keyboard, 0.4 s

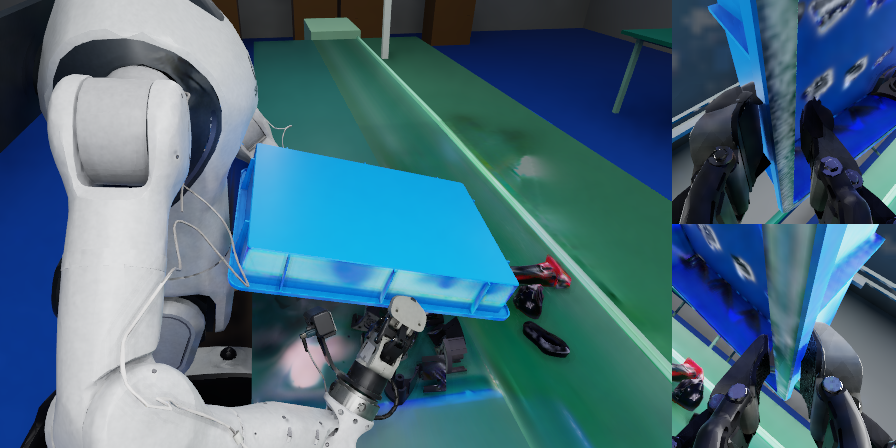R 108 473 507, 50 -60 62, 22 -61 -76, 19. L 83 442 788, 41 -68 -61, -7 65 -76, 20. Camera 707, 0 55 84, 100 0 0

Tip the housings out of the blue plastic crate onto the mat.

R> d25 r14 w8 k2 q1 j11 x19 L> d24 r7 w8 k2 q1 j11 x20
